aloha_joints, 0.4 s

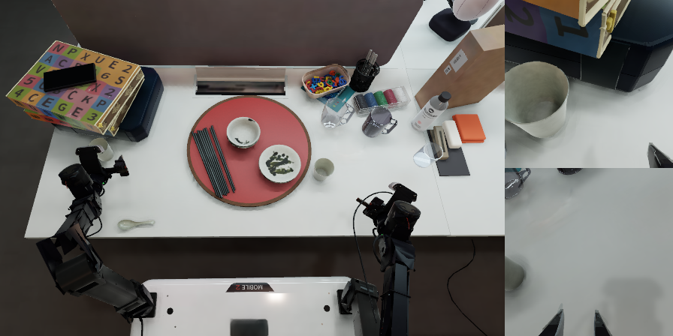R joints -20 47 34 -28 -4 16, 263 -384 152, 71 -20 -67, -46 -85 -24, 18. L joints 27 99 48 20 21 9, 436 455 96, 86 5 -51, 8 -100 4, 88. Camera 3 1 1024, 39 -2 -92, -2 -100 1
[0.468, 1.721, 0.837, 0.347, 0.361, 0.165, 1.00, -0.350, 0.815, 0.600, -0.487, -0.063, 0.286, 0.21]

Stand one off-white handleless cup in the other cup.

[0.573, 1.831, 0.832, 0.554, 0.523, 0.217, 1.00, -0.350, 0.815, 0.600, -0.487, -0.063, 0.286, 0.21]
